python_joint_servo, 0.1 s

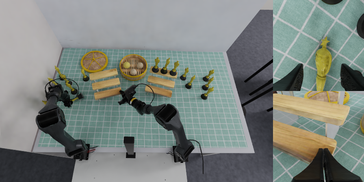R joints 44 122 -60 1 -39 0, 387 80 69, 69 64 -34, 68 -74 -1, 0. L joints 22 103 -63 3 46 -101, 321 450 43, 12 10 -99, 83 53 16, 54. Camera -89 -18 1022, 46 -1 -89, 2 -100 2
right.servo_j([0.763, 2.130, -1.039, 0.020, -0.672, 0.007])
right.gripper.move(0.000)
left.servo_j([0.381, 1.795, -1.101, 0.044, 0.810, -1.763])
left.gripper.move(0.054)

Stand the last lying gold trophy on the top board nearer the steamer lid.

right.servo_j([0.759, 2.158, -1.019, -0.002, -0.679, 0.023])
left.servo_j([0.386, 1.832, -1.078, 0.034, 0.753, -1.747])
left.gripper.move(0.050)
